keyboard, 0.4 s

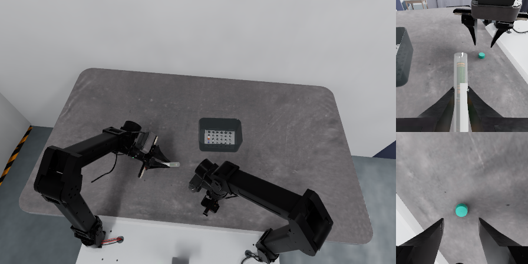R 85 884 267, -4 100 2, 53 1 85, 45. L -96 827 381, 88 41 -23, -25 1 -97, 16. Camera 942, 2 84 54, 100 -3 0

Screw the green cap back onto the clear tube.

R> d1 f12 k1 e1 l2 L> x16
